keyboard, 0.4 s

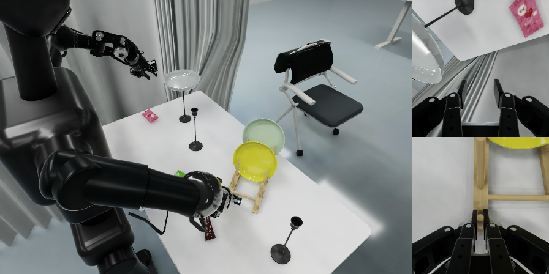R 88 866 579, 24 79 57, 92 1 -40, 10. L -271 644 1136, 32 81 48, -93 36 2, 43. Camera 901, 0 68 73, 100 0 0

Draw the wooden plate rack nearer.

R> d12 s43 q8 x10 L> a22 f54 s3 q10 j3 z13
